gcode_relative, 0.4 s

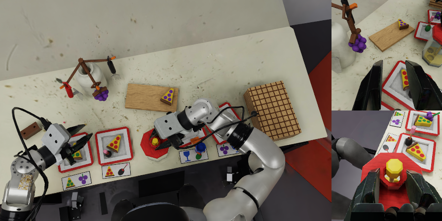R 227 -29 114, -25 78 -58, 95 30 1, 28. L 282 141 156, 49 -76 -42, -84 -54 0, 25. Camera 68 -26 935, 28 -6 -96, -20 -98 0

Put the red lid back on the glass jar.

T1 G91 G1 X-0.1 Y-0.5 Z-7.3 A0.0 B0.0 C0.0 S21.5
T2 G91 G1 X0.0 Y0.0 Z0.0 A0.0 B0.0 C0.0 S28.1
